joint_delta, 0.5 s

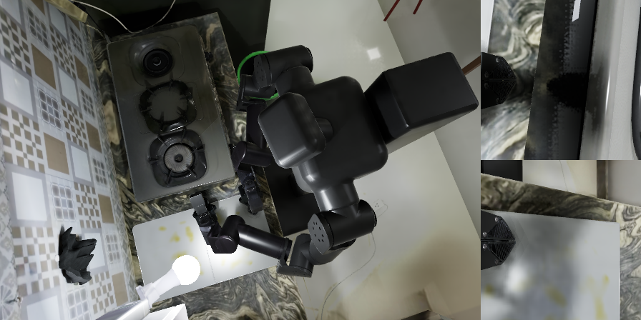R joints -10 -23 69 -117 19 58 38, 175 104 37, 0 52 -85, 100 0 0, 0. L joints -14 19 -38 -91 -25 30 -59, 377 -7 29, 6 -57 -82, -100 -9 -1, 0. Camera 256 168 1394, -7 -21 -97, -96 30 0

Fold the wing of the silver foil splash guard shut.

R503503498524495479491500 L498495498528503481511500
